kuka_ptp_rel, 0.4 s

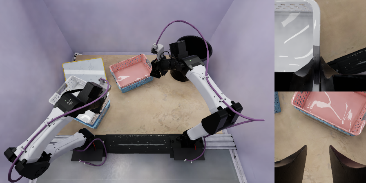R joints 21 90 93 -47 -29 -18, 347 -88 268, 41 68 -61, 81 -58 -11, 45. L joints -36 53 62 -69 -9 -6, 160 214 191, 47 -15 -87, -45 -89 -9, 11. Camera -110 10 857, 48 -1 -87, 0 -100 0

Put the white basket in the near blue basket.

R: GRIP(44.4)
L: PTP_REL {A1 -0.26, A2 -0.12, A3 -0.08, A4 -0.05, A5 -0.42, A6 -0.19}
L: GRIP(0.0)
